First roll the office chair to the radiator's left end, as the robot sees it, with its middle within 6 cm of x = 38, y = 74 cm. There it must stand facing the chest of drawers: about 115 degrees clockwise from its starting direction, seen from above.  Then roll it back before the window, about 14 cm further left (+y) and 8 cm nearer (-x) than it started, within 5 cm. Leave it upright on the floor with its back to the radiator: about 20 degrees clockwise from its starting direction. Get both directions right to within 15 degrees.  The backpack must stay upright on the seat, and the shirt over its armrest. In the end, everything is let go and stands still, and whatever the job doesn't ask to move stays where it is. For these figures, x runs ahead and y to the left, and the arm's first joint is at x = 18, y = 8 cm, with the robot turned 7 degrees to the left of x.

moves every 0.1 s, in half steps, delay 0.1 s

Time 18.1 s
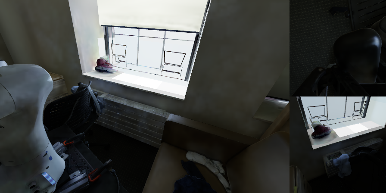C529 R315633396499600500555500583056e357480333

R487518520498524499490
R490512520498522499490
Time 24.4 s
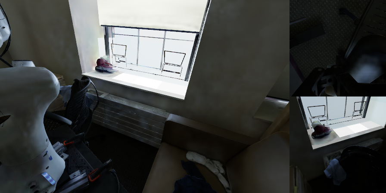C529 R342632400498600497452502588058e376473347

R581522520507410498460e523506529
R593522524507400498460e530506533
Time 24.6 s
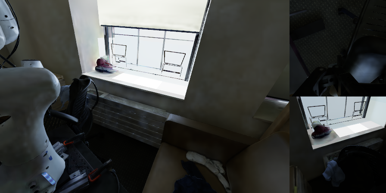C529 R351632404499600497448502586054e380472349

R591522523507408498460
R602520535507410498460e534506534
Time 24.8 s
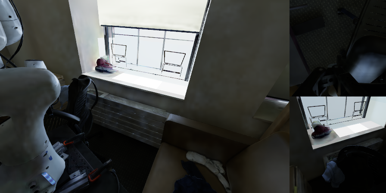C529 R353632405498600497446501584054e382472350

R627522549507402498460e545510543
R627522549508408496460e541510542
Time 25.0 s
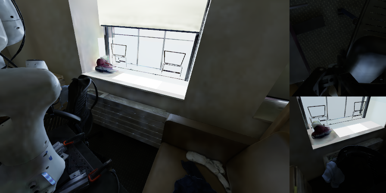C529 R354632406498600497444501583054e382472351

R628518554508414496460e543510539
R643518564508406496460e551512545
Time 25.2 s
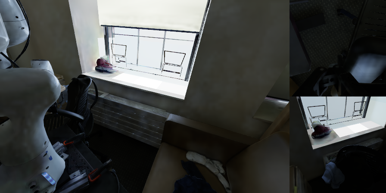C529 R358632408498600497443501582053e384472352

R634518559508412496460e546512541
R626516556508406496460e543510539
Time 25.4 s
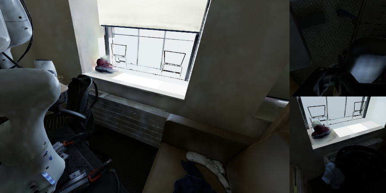C529 R361632409498600497444501583052e386472353

R652518571508398496460e554514548
R645518568508406496460e549514544
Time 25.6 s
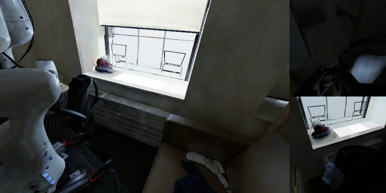C529 R364632410498600497440501580052e387472353

R640516571508418496460e549516544
R627516564508408496460e545516540
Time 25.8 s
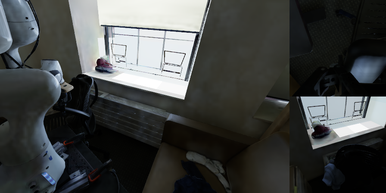C529 R368632412498600497441501581051e389472354

R628516567508412496460e545516540
R628514570507426495460e545518540
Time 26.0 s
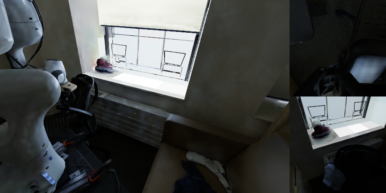C529 R373632414498600497436501576051e391472356

R635514581508416496460e548520545
R626514576507422495460e545520543
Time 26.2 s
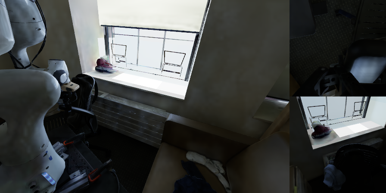C529 R377632416498600497432500574051e393472357

R605518564507436495460
R586520555504444495490e529524538
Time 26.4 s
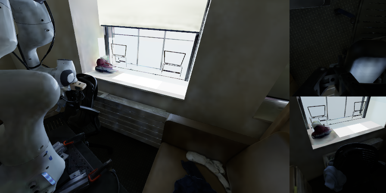C529 R385632421498600499428500569051e397473359

R590524563504440495460
R580524557502446497460
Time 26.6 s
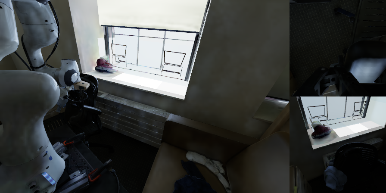C529 R389632423499600499426500567050e398473359

R584526558502454497460
R584520555500460497490e529528538
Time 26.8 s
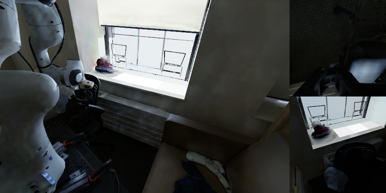C529 R396632428499600500421499562050e401474362

R573524550500456497490e523530539
R582520554500458497490
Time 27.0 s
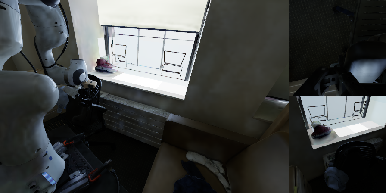C529 R400632431499600501419499559050e404475363

R585514554498462496490
R572518544498464496490
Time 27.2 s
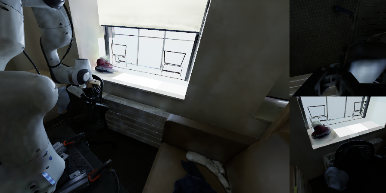C529 R405632434499600501417498556049e406476364

R581516546498464496490
R590520550498458496490e536532536
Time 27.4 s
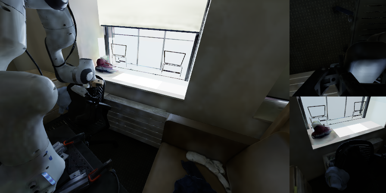C529 R409632436499600501417499556049e408477365

R589522552498454496490
R601520556500454497490
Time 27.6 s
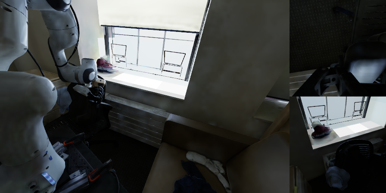C529 R412632439499600501415499553049e409478366

R605522554500456497490
R586518542498460496490
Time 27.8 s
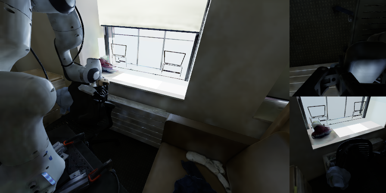C529 R418632443499600501412498548049e412479368

R588514541498458496490
R589518542498456496490
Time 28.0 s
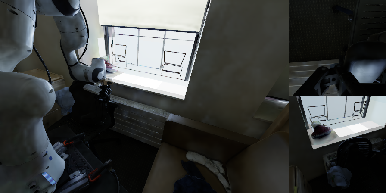C529 R424632446499600501412498547049e415480369

R579518542497450498490e535534527
R603520553498442496490
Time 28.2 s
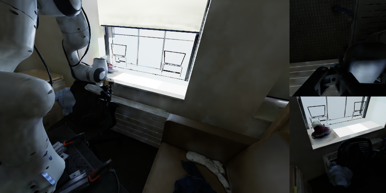C529 R426632446499600501411498546049e416481369

R618524554498444496490
R603528543498446496490e542546533
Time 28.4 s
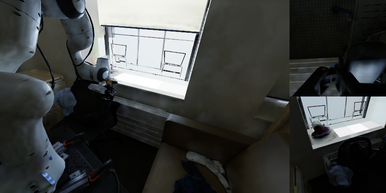C529 R430632449498600501410498544049e418482370

R623524551498436496490e551550532
R639526550499438494490
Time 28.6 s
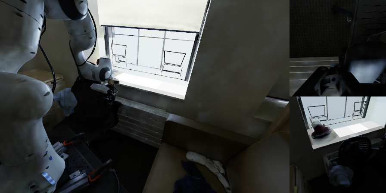C529 R432632450498600500409498541049e420483371

R615526535499448494490
R612530519498448493490
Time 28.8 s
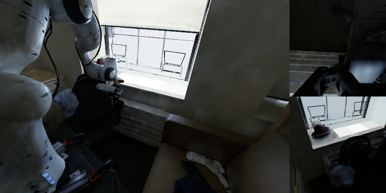C529 R440632455498600501406498533049e424485372

R606532507497446495490
R577528502495448496490e537532514
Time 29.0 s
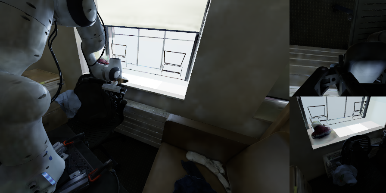C529 R449632457499600502405498530049e428487373

R590528499495438496490e544534512
R605532489495438496490
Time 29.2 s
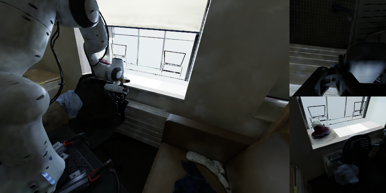C529 R452632457499600502404498527049e429488373

R589536484495444496490
R591538465495450496490
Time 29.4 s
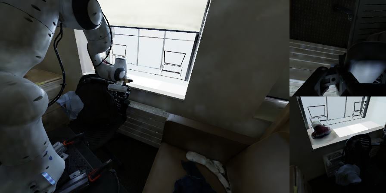C529 R458632458498600502402498520049e432489373

R594534449495452496490e542516495
R574536454495450496490
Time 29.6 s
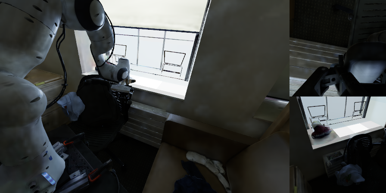C529 R464632457499600502402498519049e435489372

R577538441495456496490
R580538428495462496490
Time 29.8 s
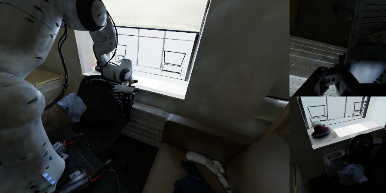C529 R467632455499600502401498516050e437490372

R558538436495466496490
R558536423495470496490e523502490
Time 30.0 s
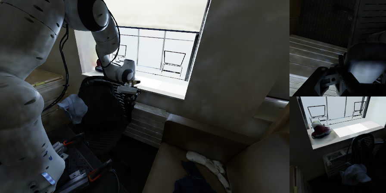C529 R473632453499600502401499514049e439489370

R560534410494470498490e524496483
R552536414495464496490
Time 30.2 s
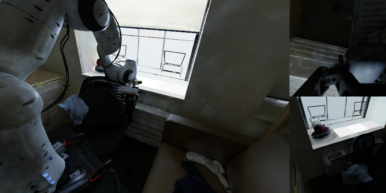C529 R476632451499600502401499516049e441489370

R561536403494468498490
R562538399495464496490e525496481
